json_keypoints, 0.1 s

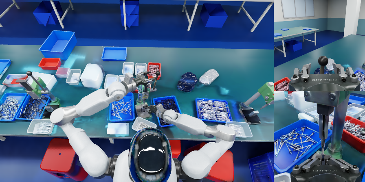R 537 -2 124, 57 62 -55, 73 -68 0, 7. L 549 -38 534, 67 -69 -26, -72 -70 0, 57. Camera -101 36 1273, 57 3 -82, 5 -100 1
{"right": {"points": [468.8, -75.8, 189.4, 527.1, 7.2, 123.9, 546.7, -10.9, 123.8]}, "left": {"points": [468.0, 45.0, 565.8, 521.2, -64.8, 534.3, 576.2, -11.4, 534.4]}}

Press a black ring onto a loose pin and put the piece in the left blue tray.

{"right": {"points": [468.8, -75.8, 189.3, 528.0, 6.3, 123.8, 545.7, -10.0, 123.7]}, "left": {"points": [487.5, 20.4, 557.4, 544.6, -85.7, 526.0, 592.0, -39.6, 526.1]}}
